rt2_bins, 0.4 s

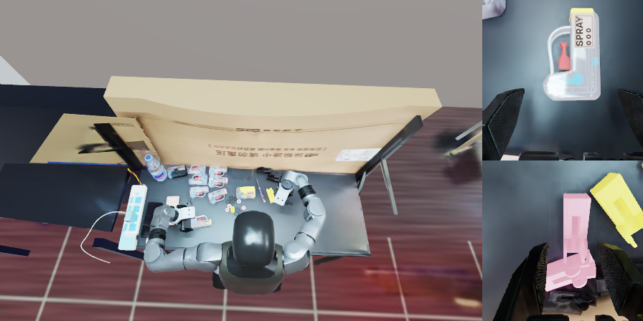R 316 -154 53, -2 -1 -100, 41 91 -2, 41. L 171 262 43, 7 -49 -87, -99 -16 1, 82. Camera -86 41 1152, 46 1 -89, 5 -100 1

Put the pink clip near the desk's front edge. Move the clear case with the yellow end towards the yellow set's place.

0 132 129 120 129 128 128 132 128 124 123 128 128 130 0
